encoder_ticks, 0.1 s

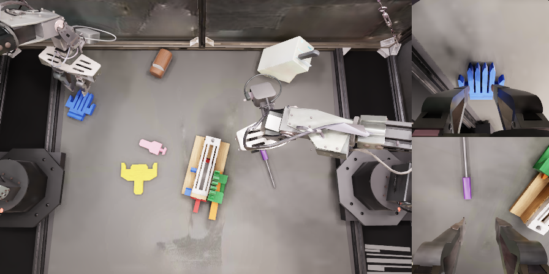R joints -18 3 28 -5 56 60, 109 -151 92, 6 4 -100, -27 96 3, 38. L joints 63 13 24 0 70 -9, 265 344 50, -33 12 -94, -34 -94 0, 29. Camera -3 0 769, 18 -2 -98, 0 -100 2
1843,2079,2367,1995,2691,2731,38,2766,2195,2316,2053,2844,1942,29

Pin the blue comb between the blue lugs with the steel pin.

1857,2116,2359,1995,2684,2741,38,2769,2191,2307,2051,2844,1941,30
